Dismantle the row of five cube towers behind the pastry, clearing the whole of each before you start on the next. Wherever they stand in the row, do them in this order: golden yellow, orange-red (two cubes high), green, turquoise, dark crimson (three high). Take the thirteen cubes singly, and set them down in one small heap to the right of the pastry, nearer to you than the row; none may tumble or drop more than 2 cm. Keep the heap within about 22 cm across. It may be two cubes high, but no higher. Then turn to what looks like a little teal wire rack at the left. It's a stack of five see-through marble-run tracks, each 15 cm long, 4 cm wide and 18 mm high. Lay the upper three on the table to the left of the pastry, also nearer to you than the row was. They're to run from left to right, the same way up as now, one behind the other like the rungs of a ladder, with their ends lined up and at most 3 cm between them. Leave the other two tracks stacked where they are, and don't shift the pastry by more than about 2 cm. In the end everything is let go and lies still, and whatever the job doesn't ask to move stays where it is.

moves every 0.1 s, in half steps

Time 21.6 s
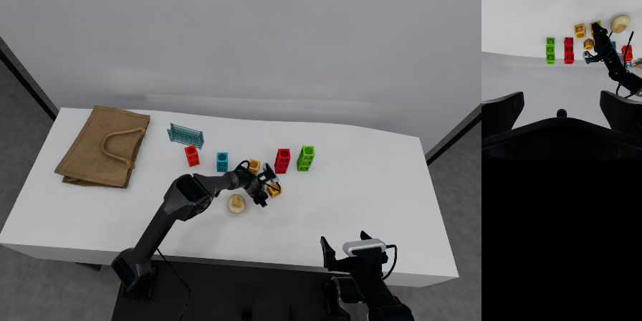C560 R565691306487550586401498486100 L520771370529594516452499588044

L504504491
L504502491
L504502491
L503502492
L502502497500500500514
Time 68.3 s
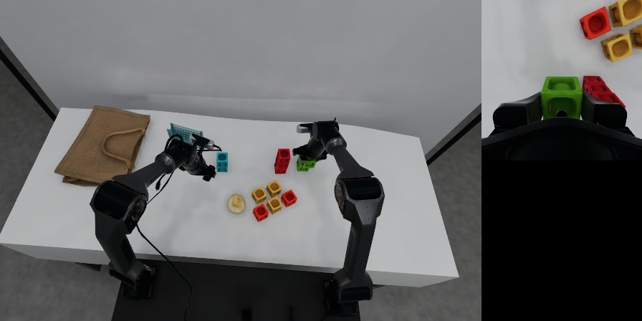C560 R563737389499599511400499492043 L465734376511597523410500543066

R471504428506482502490
R471506428506480502490
R472510429506480502490
R472512429504480501490
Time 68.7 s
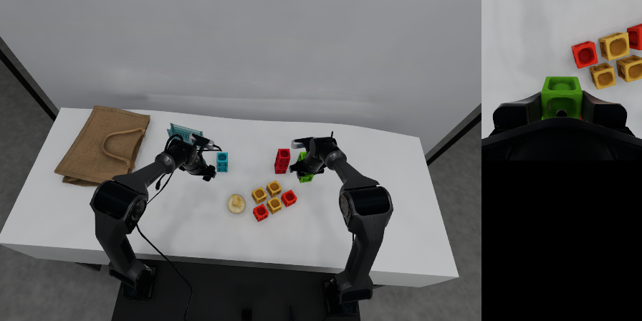C560 R558739375497599511402499481043 L465734376511597523410500543066

R474518430504480501490
R474522430504478501490
R473528432506478502490
R473532435506480502490
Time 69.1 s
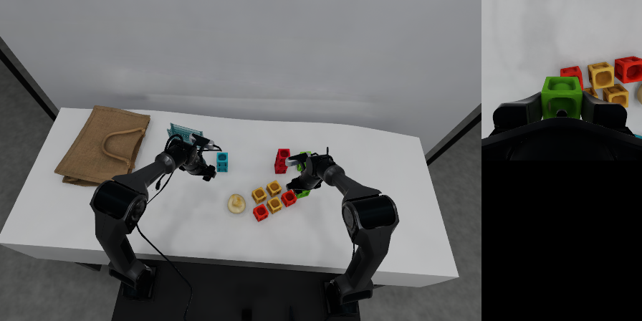C560 R554744362496599510405499469043 L465734376511597523410500543066

R475540440506482502490
R477546444506482502490
R479556452506484502490
R481564459506484502490
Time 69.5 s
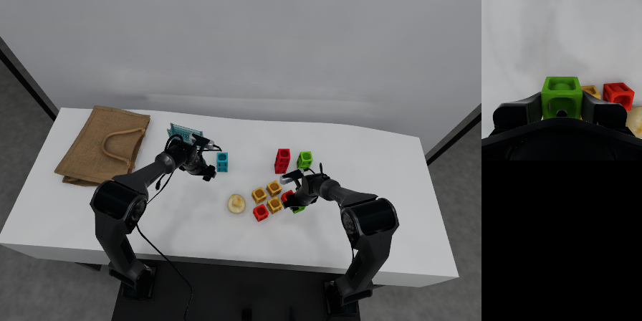C560 R551752352494599511409499459043 L465734376511597523410500543066

R488544478504490501490
R493548486502492501490
R494550491502494501490
R497554491502494501490
